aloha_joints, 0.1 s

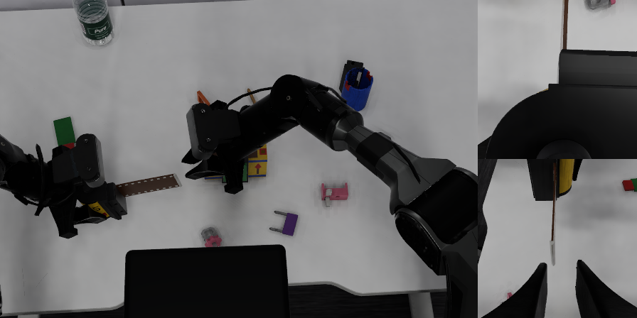R joints 37 110 -82 48 54 -87, 286 62 166, -9 70 -71, 99 13 1, 21. L joints 7 90 -46 -37 56 111, 262 221 99, 8 -50 -86, -99 -13 -1, 49. Camera -193 17 1144, 45 -2 -89, -5 -100 0
[0.115, 1.574, -0.802, -0.653, 0.980, 1.945, 0.49, 0.638, 1.920, -1.438, 0.831, 0.937, -1.511, 0.21]

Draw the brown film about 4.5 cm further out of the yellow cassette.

[0.116, 1.583, -0.803, -0.657, 0.981, 1.941, 0.37, 0.638, 1.920, -1.438, 0.831, 0.937, -1.511, 0.20]
